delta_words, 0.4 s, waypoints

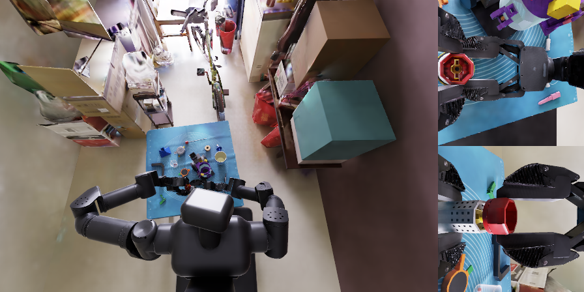R -211 1282 169, -97 26 0, 0 0 100, 40. L -213 1212 168, 49 87 -1, -1 0 -100, 41. Camera 1341, -1 94 35, 100 1 0

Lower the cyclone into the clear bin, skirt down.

R right 0 close 40 L down 5 away 1 tipaway 0 close 41
